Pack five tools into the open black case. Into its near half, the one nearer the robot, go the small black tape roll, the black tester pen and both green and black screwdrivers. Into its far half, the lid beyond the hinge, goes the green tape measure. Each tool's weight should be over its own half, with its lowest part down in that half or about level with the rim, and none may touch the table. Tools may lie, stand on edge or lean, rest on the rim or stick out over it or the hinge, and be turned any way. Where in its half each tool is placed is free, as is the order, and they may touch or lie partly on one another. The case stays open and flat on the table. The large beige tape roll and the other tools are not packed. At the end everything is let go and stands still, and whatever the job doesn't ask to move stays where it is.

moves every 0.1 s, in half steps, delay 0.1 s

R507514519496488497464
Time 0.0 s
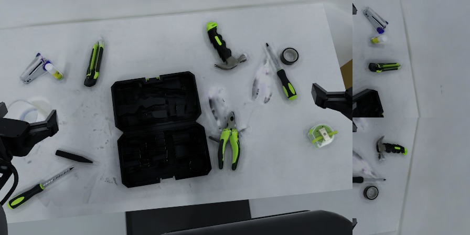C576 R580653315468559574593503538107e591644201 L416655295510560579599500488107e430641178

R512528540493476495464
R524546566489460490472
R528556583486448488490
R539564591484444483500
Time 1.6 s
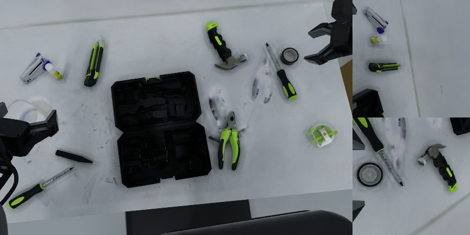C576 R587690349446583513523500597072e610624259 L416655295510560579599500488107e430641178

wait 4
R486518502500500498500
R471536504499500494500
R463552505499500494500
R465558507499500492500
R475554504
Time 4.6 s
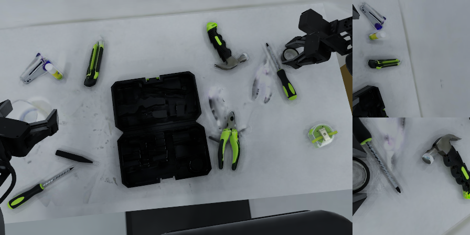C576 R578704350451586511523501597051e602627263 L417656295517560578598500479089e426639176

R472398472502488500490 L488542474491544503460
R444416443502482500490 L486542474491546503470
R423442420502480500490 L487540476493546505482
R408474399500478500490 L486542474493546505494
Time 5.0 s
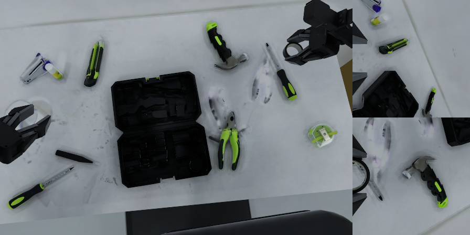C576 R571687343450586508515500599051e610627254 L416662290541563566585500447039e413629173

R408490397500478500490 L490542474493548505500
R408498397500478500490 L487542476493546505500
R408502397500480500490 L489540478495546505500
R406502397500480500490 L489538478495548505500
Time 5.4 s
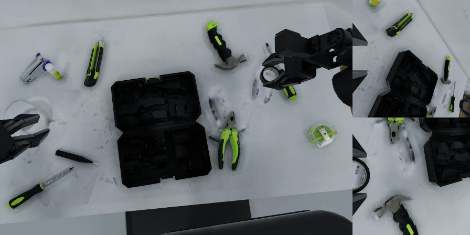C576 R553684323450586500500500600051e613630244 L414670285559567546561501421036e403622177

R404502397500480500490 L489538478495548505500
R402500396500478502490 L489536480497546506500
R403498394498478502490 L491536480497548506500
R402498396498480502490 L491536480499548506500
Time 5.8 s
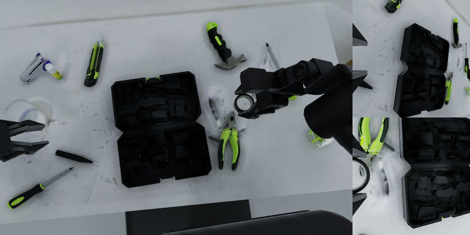C576 R534685302451587494486500599051e612633238 L413677280569570521529500404036e396619188

R400498396500478502490 L489536482499548506500
R404502397500478502490 L491536482499546506500
R408502399498480502490 L490534486501546506500
R423512418500484502490 L492530489501540504500e496502564
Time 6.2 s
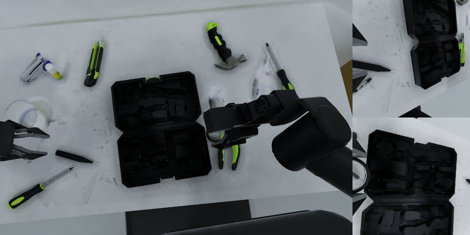C576 R516686282453587487473500596051e606637236 L411685275568573496494500400036e393620201

R437524434500486502490 L495526491500530502500e496496554
R465536462500490500490 L493514493499516504500
R484542485 L498504500
R496526499
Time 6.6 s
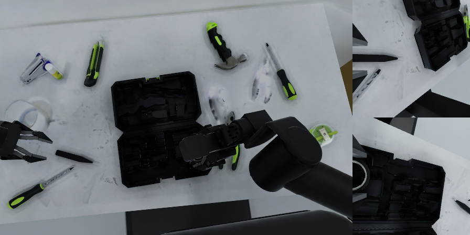C576 R506691271453587483465500594051e601641235 L410689273565574484476500403036e393621210

R497508495 Le493488505
R496498497 Le493490505
hold
hold
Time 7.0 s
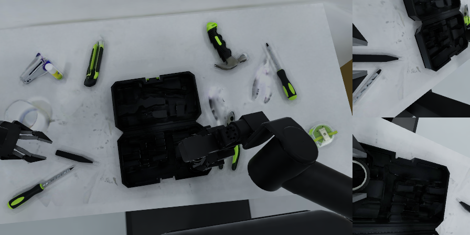C576 R506693271454587483465500594051e601641234 L410689273565574484476500403036e392620210

hold
hold
hold
hold
hold
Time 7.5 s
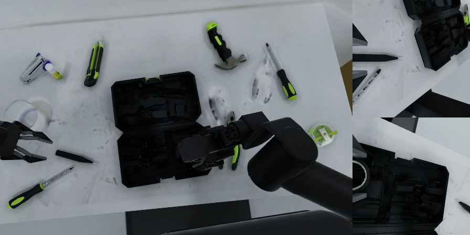C576 R506693271454587483465500594051e601641234 L410689273565574484476500403036e393620210

R498514498500498502490 L514516498500500502500
R497528495 L529534494501500506500
R502538498 L538552488501502506500
R502538498 L539560486499502506500
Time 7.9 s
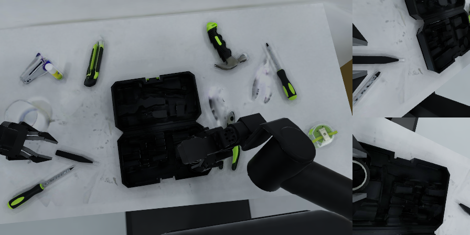C576 R505696271453586483464499593051e601641233 L413693273562577485476501403036e393621209

R502534498 L530554490e512516502
R502528498 L519546493500500502500e511514508
R502522500 L509534495
R502516500 L509524497
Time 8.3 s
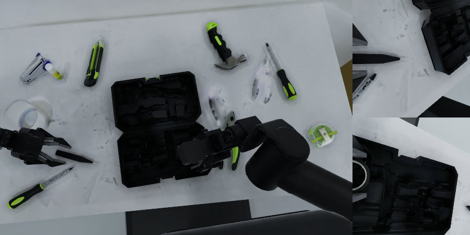C576 R505702271453586483464499593051e600642233 L418703271560578485475500403036e395624210

R502510498 L502512500
R502504498 L502504500
hold
hold
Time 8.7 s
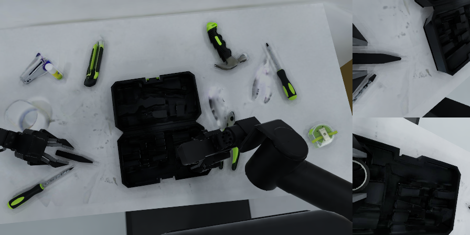C576 R505704270453586482464499593051e600642232 L419705271560578485475500403036e397625210

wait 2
R502502500498500500514 L500502500500500500464
R502500500498500500511 L500502500500500500464
R502500502500500500509 L500502500500500500477
L500500500500500500485
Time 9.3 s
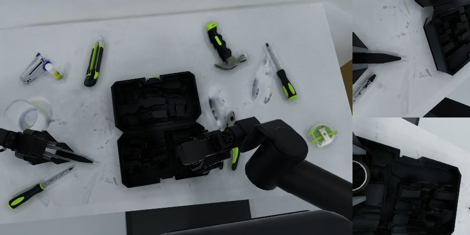C576 R505704270453586481464500593060e600642232 L419706271560578485475500403016e397625210

L500500500500500500485
L500500500500500500485
R500474502500500500512 L500482500
R500446500500500500512 L500466500
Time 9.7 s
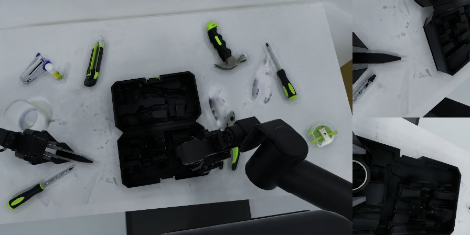C576 R505703270453586481464501593062e600642233 L419705271560578485476500403016e396624210

R517416507502498502509 L500442500500496502490
R537400512 L504426499500492502490
R579418524 L530422502500484500490
R607442528502500502500 L554428504500476500490
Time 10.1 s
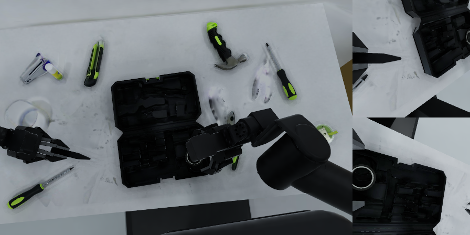C576 R511687271452586481463500593072e606638233 L421693272561578489482500402016e391617204

R631474530500500500500 L581448502498476500490
R631490532 L592466504498476502490
R637500533500500500500 L602480505498476500490
R637504531 L600488507500476500490
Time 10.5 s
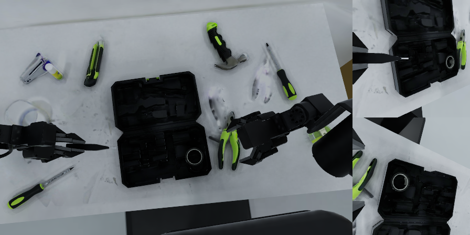C576 R535681277450584480461499592073e623624229 L436684275561579501502500400016e387609197

R639506531 L604494510500474498490e527544484
R637506529498500498500 L604498508498476498490e534558489
R639506529 L595500512501478496490
R639506529498500498500 L583504512502480498490
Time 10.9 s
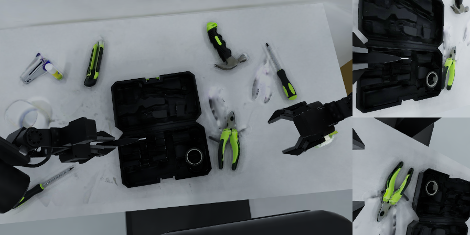C576 R561681283450584479460499592073e634608226 L456684277560579513522499402016e392616195

R637506529 L564518508500484498490
R637506529498502500500 L552526504500488498490
R631506528 L526530502500492500490
R627506529498500500500 L510528500
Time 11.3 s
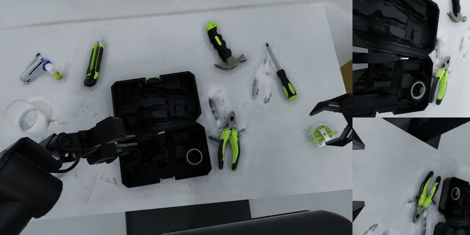C576 R588681288449583478459499591073e636603227 L467688279558579520532500405016e398625195

R599518525 L500518500
R574532519 L500506500
R527538506
R494538499
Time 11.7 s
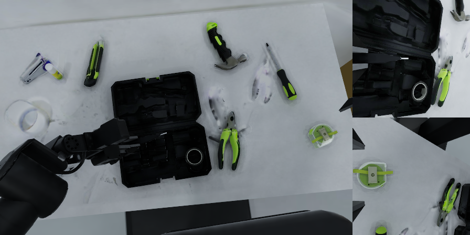C576 R607686292450583477459500591073e634607230 L468691279558579520533500406016e399626195

R486522496
R494508497
hold
hold
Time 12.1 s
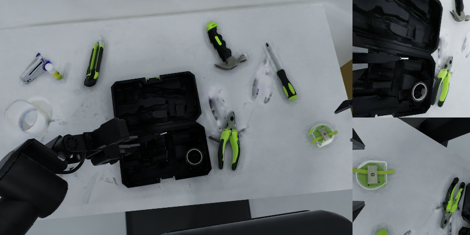C576 R606689292449583477459500591073e632611231 L468691279558579520533500406016e399627195

hold
R487518494502502498515 L500514498
R472536486503502496516 L502530498
R465552477501502494511 L503538496
R467560479501504492500 L502538498
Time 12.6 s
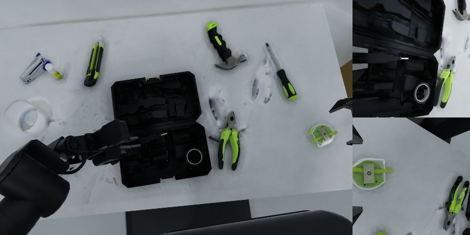C576 R603694291451585480460499592086e632612229 L468695279558579521533500406016e400627195

R474554482 L500534498
R482546487 L500528500
R492534497 L500520500
R494524499 L500514500
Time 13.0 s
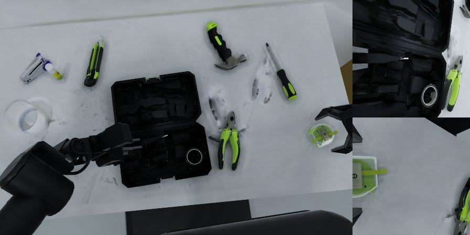C576 R598705288454586480461500592088e629616227 L468701279558579520533500406016e402629195

R498510502 L500508500
hold
hold
hold
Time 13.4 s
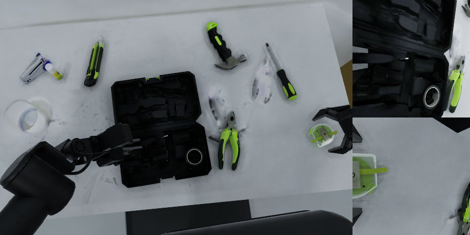C576 R598707288453586480462500592088e628618228 L468702279558579520533500406016e402630195

hold
R500500500500500500460 L500500500500500498514
R500502500500500500460 L500498500500500498512
R500502500500500500460 L498500498500498500509
R500500498500500500460
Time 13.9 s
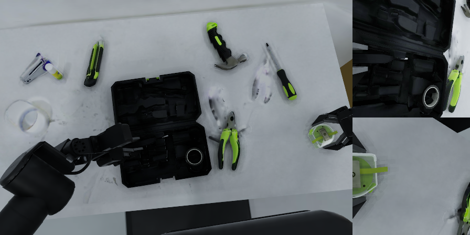C576 R598707288453586481462500592061e628618228 L468702279558578521533500406026e402630195

R500500498500500500460
R500500498500500500460
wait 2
R500476500 L502478500500500500507
R500450500 L502458500500500500507
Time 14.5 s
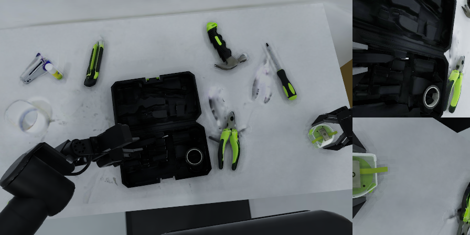C576 R598706288453586480462500592061e629617228 L468702279558578521534500406027e402629194

R487418506 L490434497500498500505
R471400506 L479418491
R429414512 L449424478500496502500
R398438517 L424438464501494504500
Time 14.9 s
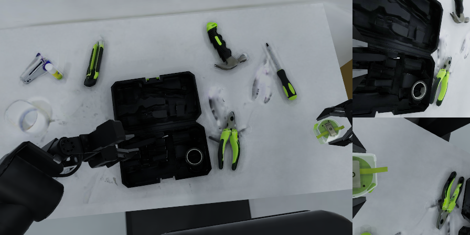C576 R593690289453586481463500593061e633609225 L465688277559578521535499406033e398623191

R375464522502500502490 L406464454499492506500
R370480529 L401482449497492504500
R366490528 L395496446497492504500
R366490530 L393504445497490504500
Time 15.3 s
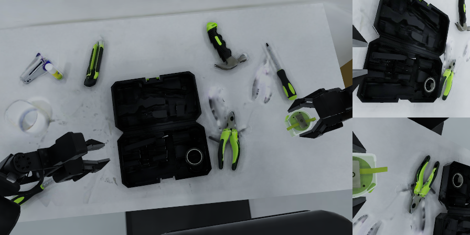C576 R570685293454587481464501593061e630614228 L447680269556579524539500408033e394610178

R364490530 L393506445497490504500
R364490532 L393506445497490504500
R364490532502500502490 L393504447497490504500
R364490530 L393504447497490504500
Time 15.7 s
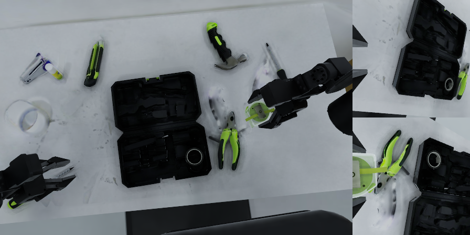C576 R544685299454587481464501593061e617628238 L427680258554580526544500410033e399604165

R364490528 L393504447499490504500
R366492528 L393504447499490504500
R368492529 L395502448497490504500
R368494529 L396502450498490502500
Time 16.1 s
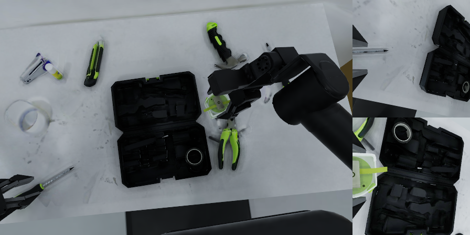C576 R517684304453586482464500593061e598637249 L406681248551581529549500413033e403601158

R375496528500500500490 L402504453498490502500
R381500527 L410508456497490504500
R401514524 L433520472500494502500
R422526521e440488535 L454532483500494502500
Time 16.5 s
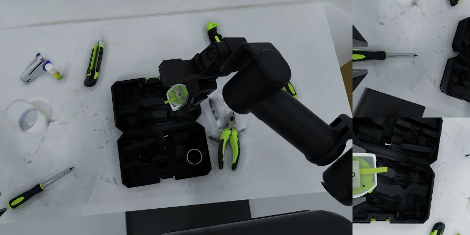C576 R492685309453586482465500593061e579639259 L388682238548582530554500416033e403601158

R460536512e472490522 L484536498
R485536506 L507532507
R498522502 L511518508
R498504500 L504506503
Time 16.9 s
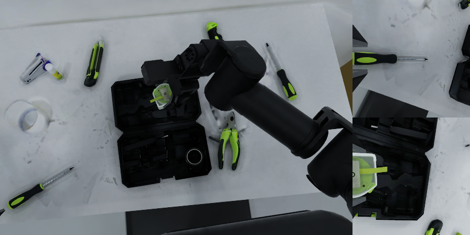C576 R485692311453587482465500594061e572638263 L385688238547583531556500417033e402603160

hold
hold
R495512503502502500490 L511520508498500502522
R495528503 L524538516497500506522
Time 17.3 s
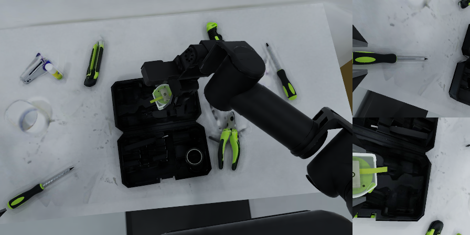C576 R485693312453587483465500594061e572638262 L385689238546583531556500417036e402604161

R500538500 L534552519495500507514
R502538500 L534558519495500507500
R500532500e503494509 L526552514
R500528498e504492511 L519544511
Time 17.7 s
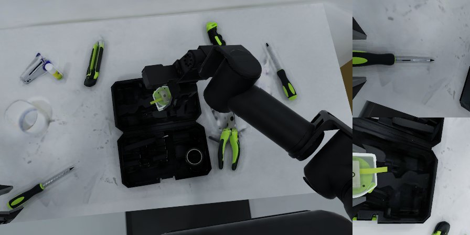C576 R484699312453586483465499594061e571639262 L390699241541586529557501418054e402607163

R505518505 L507534505
R505514505 L506524503
R501506504 L502512502
L502504502
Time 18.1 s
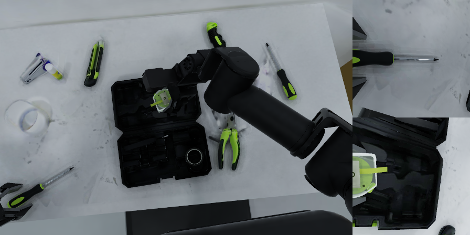C576 R484703312453587483465500594061e571638263 L392705242542586529556500417054e402610165

hold
hold
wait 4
R500500500500500500514 L500500500500502500460
R500498500500500500511 L500500500500502500460
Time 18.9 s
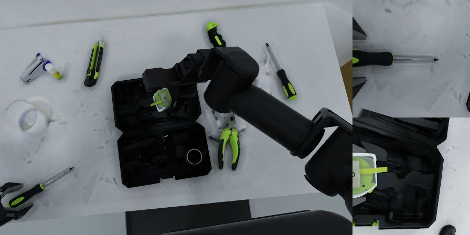C576 R484703312453587483465500594061e571638263 L392706243542586529556500417048e402610165

R500500500500500500509 L498500498500500500460
L500500498500500500474
L500500500500500500474
L500500500500500500474
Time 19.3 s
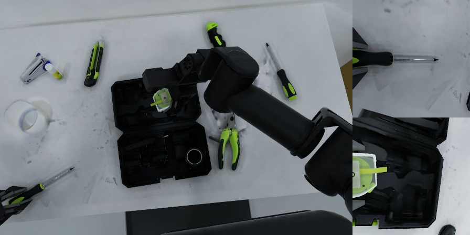C576 R484703312453587483465499594070e571638263 L392706243542586528556500417027e402610165

R500472500500502500500 L500476500
R500446500500504500500 L500452500
R526416504500522502500 L514420504505506491490
R552402506500540502500 L529402506511512481490
R591426501499548504500 L564416516516516476490
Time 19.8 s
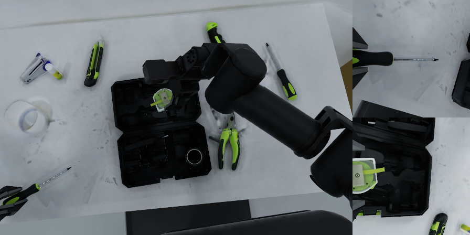C576 R487690313451587488477500597070e576638261 L394694243547583529553499415027e402607162

R616452497499552504500e586512438 L596438522518520472490
R638482498500556502500 L616464525514522472490
R636492498500554502500 L623482531510522475490
R640504495498556502500 L627492531507522483490
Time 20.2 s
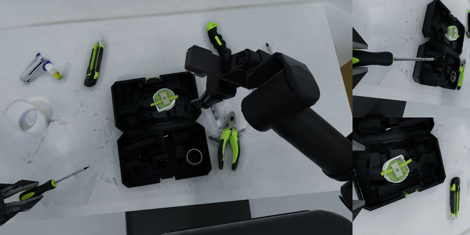C576 R510681313448585508515499599070e590641249 L413683247565570529541500409027e403607161

R640504497500556502500 L627496531506524489490
R642504497500556502500 L629498529500524498490
R642504497500556502500 L627498529499524506490
R642504497500556502500 L629494529498524514490
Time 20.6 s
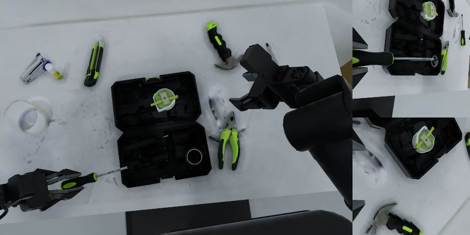C576 R538681314454584528552500585070e598643230 L438683254572566519527499404027e401610167

R642504495500558502500 L629496529497524520490
R638506498500556502500 L625496527498524524490
R634506500500554502500 L619498526498524528490
R612518507502546500500 L600508521498520524490
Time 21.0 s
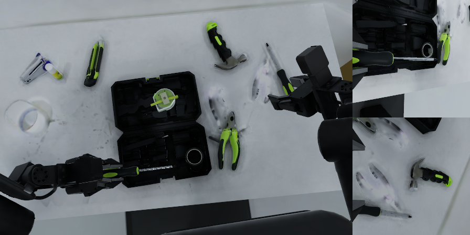C576 R566682315467583544581501559070e595645216 L462685259561579507512499401027e396615180

R589530513502540500500 L582518520501518520490
R544540517500528502500 L551530510500510512490
R513538520500518502500 L528530504501506504490
R500522514500508500500 L504524501
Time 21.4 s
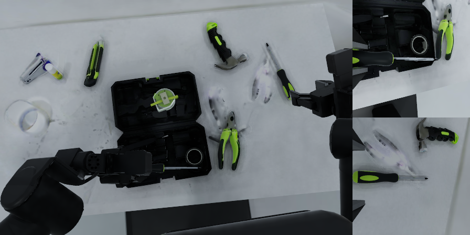C576 R580688318479583552593500537070e587647212 L475689262551586501503500400027e398625195

R501506504 L502506500
hold
hold
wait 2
R498518514496500499484 L502514500
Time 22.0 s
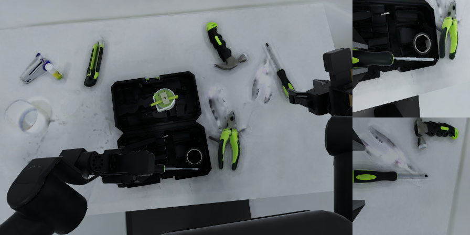C576 R580689319480583552594500535070e584648214 L476691262550587501502500400027e399626195

R492536529492500497484 L504528499
R489550535492498497488 L505534497
R489556535490498497500 L502534498
R492554523492500499500 L502530500
